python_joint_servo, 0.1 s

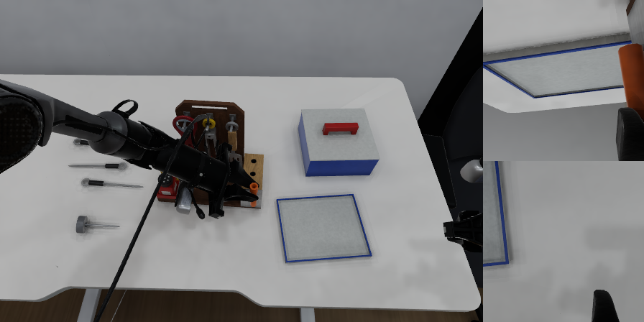R joints -21 68 -23 16 30 -33, 206 -353 157, 33 0 -94, -1 -100 0, 36. L joints -26 129 -64 -86 43 -36, 313 -20 80, -2 -78 -62, 100 -6 5, 19. Camera 9 -10 634, 56 1 -83, 2 -100 0
right.servo_j([-0.362, 1.195, -0.396, 0.288, 0.528, -0.574])
right.gripper.move(0.036)
left.servo_j([-0.451, 2.249, -1.111, -1.510, 0.747, -0.622])
left.gripper.move(0.019)

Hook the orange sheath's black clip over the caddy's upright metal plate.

right.gripper.move(0.037)
left.servo_j([-0.443, 2.262, -1.101, -1.528, 0.727, -0.594])
left.gripper.move(0.000)
